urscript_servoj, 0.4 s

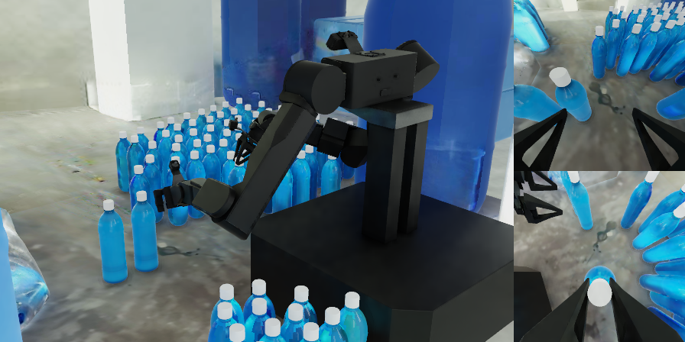R joints -35 4 39 -81 -33 25 69, 467 77 318, 26 58 -78, 90 -43 -1, 30. L joints 0 -43 -16 91 42 3 -20, 454 349 253, 86 -16 -49, -18 -98 1, 99. Camera -976 1230 954, 71 -61 -34, -65 -76 0
servoj([-0.6042, 0.0687, 0.6778, -1.4184, -0.5769, 0.4309, 1.2023]) # right
rq_move(179) # right
servoj([0.0019, -0.7432, -0.2856, 1.5953, 0.7365, 0.0597, -0.3469]) # left
rq_move(2) # left

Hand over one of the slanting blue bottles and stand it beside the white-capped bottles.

servoj([-0.6116, 0.0682, 0.6772, -1.4204, -0.5764, 0.4264, 1.2032]) # right
rq_move(255) # right
servoj([0.0091, -0.7224, -0.3896, 1.5374, 0.6597, -0.1220, -0.1718]) # left
rq_move(0) # left
